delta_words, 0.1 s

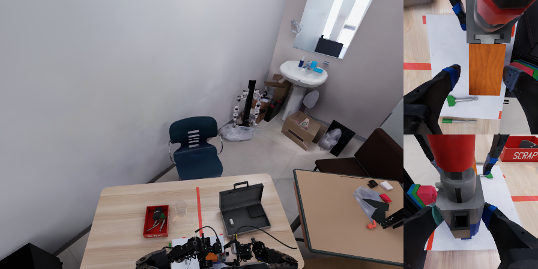R 87 1155 277, -95 31 -6, -6 1 100, 44. L 30 1141 275, 35 94 4, 8 1 -100, 59. Camera 1256, -1 71 70, 100 1 0

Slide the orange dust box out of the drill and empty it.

R right 0 tipaway 0 close 14 L right 2 up 1 near 2 tipright 1 open 1
